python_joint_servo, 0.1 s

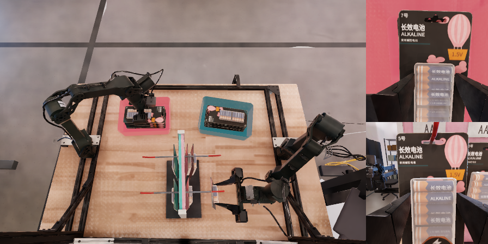R joints 51 93 32 64 50 -4, -212 -114 226, -1 100 6, 100 1 1, 56. L joints 38 97 64 -49 7 35, 180 191 77, -1 -21 -98, -100 -3 2, 50. Camera -312 -7 1026, 42 2 -91, 1 -100 -1
right.servo_j([0.886, 1.616, 0.566, 1.120, 0.865, -0.064])
right.gripper.move(0.056)
left.servo_j([0.663, 1.692, 1.120, -0.853, 0.128, 0.616])
left.gripper.move(0.050)

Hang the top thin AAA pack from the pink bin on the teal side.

right.servo_j([0.847, 1.689, 0.588, 1.219, 0.819, -0.096])
right.gripper.move(0.015)
left.servo_j([0.661, 1.678, 1.150, -0.891, 0.128, 0.616])
left.gripper.move(0.009)
